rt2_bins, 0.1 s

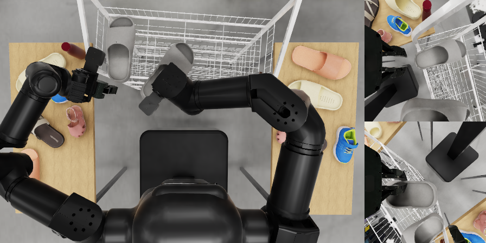R 382 43 130, 3 -4 -100, 67 74 -1, 6. L 376 300 98, 9 -10 -99, -35 -93 7, 31. Camera 301 7 1109, -6 1 -100, 1 -100 -1

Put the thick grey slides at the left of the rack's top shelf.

0 137 133 126 130 123 139 255 126 138 124 132 129 127 162
